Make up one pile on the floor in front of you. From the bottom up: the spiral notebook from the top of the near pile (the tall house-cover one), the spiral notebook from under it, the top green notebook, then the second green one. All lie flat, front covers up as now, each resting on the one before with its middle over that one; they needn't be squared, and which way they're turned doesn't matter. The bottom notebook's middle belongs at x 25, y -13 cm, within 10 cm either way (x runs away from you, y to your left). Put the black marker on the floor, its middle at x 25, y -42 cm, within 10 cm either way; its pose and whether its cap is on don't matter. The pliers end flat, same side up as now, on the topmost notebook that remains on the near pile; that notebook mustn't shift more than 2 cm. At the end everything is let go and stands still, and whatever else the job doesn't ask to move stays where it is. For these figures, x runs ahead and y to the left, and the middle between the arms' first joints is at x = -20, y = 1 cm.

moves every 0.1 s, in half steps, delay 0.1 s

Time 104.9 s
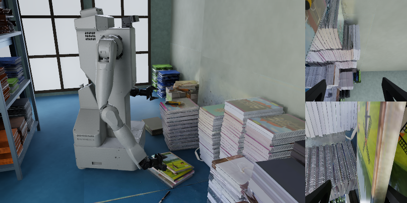C520 R526760629575529559477596482069e426654610 L512656722594497467497400501073e360621761

R462524476488498517516 Le506500518
R453526468486500519506 Le506500520
R444524463482500522500
R438526460480498524500
R442508461484498520500
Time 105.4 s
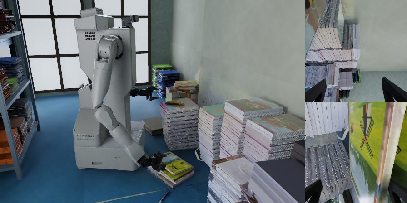C520 R522760626572541556468591475089e416653607 L512656722594497467497400501073e361621763

R444498463486498519500e430486487
R447470469489498515500e418482488
R446454477491498511500 Le506500518
R444450481493496509500 Le506498520
R444456477493496511500
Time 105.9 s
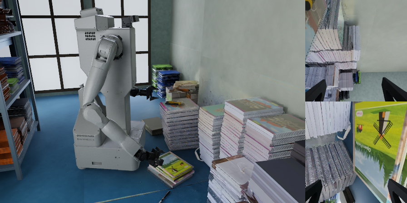C520 R518747621570546554464589471089e400649603 L512656722595497468497400501073e361621764

R454476476493498511500
R462494480491498509500
R468518485491498511500
R473524489493498511500
R475528488493498511500
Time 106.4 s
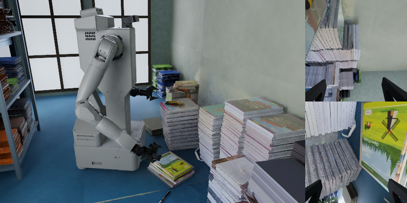C520 R514737619570547554464588471089e391645600 L512656722594497467497400501073e361621766

R473530487493498511500
R473532487491498511500
R475530488491498509500
R481520492495500507500
R487514493
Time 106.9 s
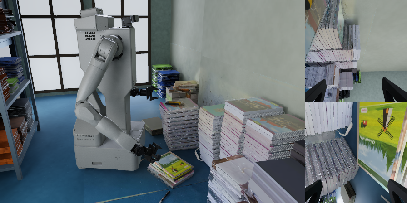C520 R512739618568550554461587469089e390645600 L512656722594497467497400501073e361621766

R493508495
R500504498
hold
hold
hold
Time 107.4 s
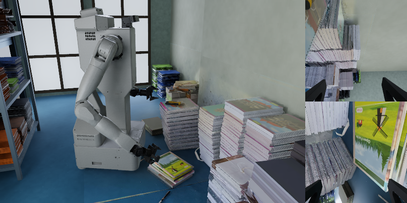C520 R511740617567551553460586468089e390645600 L512656722594497467497400501073e361621766

hold
hold
hold
hold
hold
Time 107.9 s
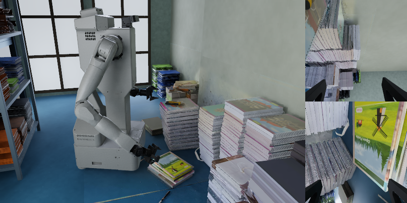C520 R511740617567551553460586468089e390645600 L512656722594497467497400501073e361621766

hold
hold
hold
hold
hold
